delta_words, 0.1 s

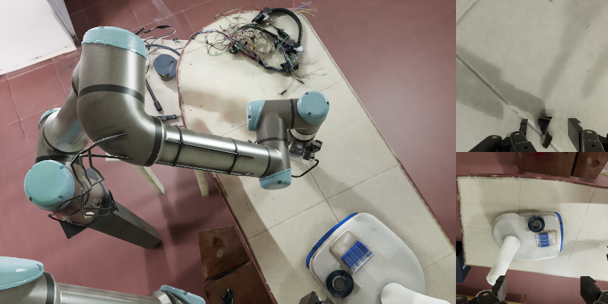R 195 715 -75, 42 87 25, -55 2 84, 87. L 204 1120 387, 0 100 0, -94 0 33, 51. Camera 1149, 0 95 32, 100 0 0

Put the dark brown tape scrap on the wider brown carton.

R open 1 L down 15 near 1 tipaway 0 open 1
